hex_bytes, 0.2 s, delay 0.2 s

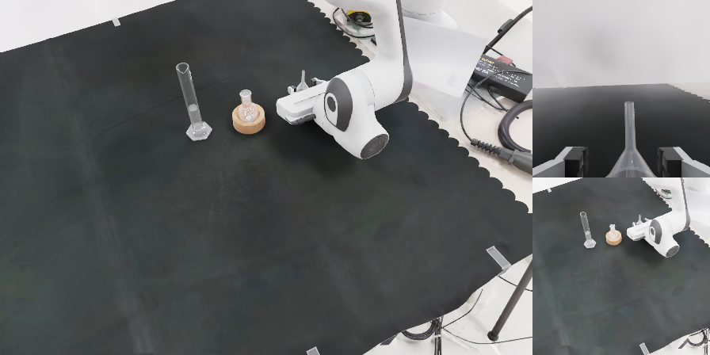R 65 701 795, -46 18 87, 89 4 46, 50. Camera 748, -3 80 59, 100 4 0

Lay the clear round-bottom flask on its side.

8E96F873488C795C4A58A
